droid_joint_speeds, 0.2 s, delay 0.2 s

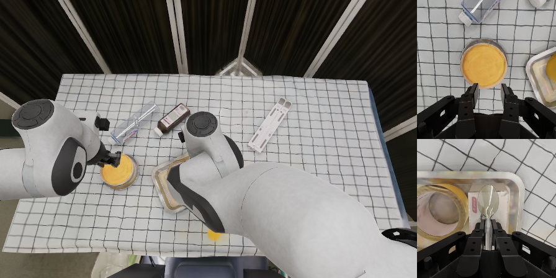R joints 30 17 1 -133 0 150 -42, 447 21 85, 0 0 -100, 48 -88 0, 8. L joints -6 -11 15 -152 5 141 -41, 410 314 175, 0 0 -100, 3 -100 0, 34. Camera 235 3 863, 37 0 -93, 4 -100 1

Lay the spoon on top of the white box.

[0.00, -0.01, 0.00, -0.01, 0.01, 0.01, 0.01, 0.96, 0.00, 0.00, 0.00, 0.00, 0.00, 0.00, 0.00, 0.59]
